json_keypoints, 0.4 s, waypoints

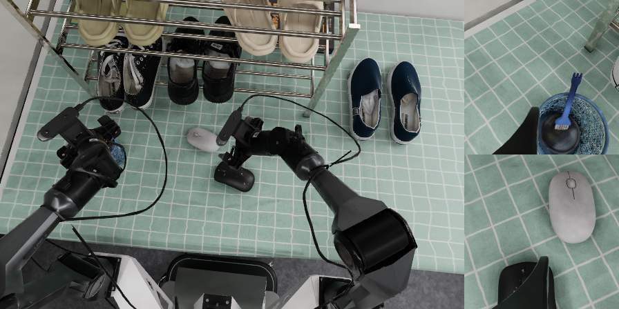R 351 2 86, 24 53 -81, 92 -39 1, 81. L 306 337 170, 47 51 -71, 74 -67 1, 81. Camera 75 -18 869, 30 2 -95, 10 -100 1
{"right": {"points": [322.8, -61.7, 183.7, 304.7, 22.2, 85.7, 398.0, -17.4, 87.0]}, "left": {"points": [248.7, 275.6, 255.9, 343.2, 303.6, 170.8, 268.1, 371.0, 169.4]}}

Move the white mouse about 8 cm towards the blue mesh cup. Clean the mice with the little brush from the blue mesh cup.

{"right": {"points": [329.3, -51.3, 179.6, 306.0, 31.9, 82.0, 400.9, -3.6, 81.8]}, "left": {"points": [248.7, 275.5, 255.8, 343.0, 303.6, 170.8, 268.5, 370.5, 169.3]}}
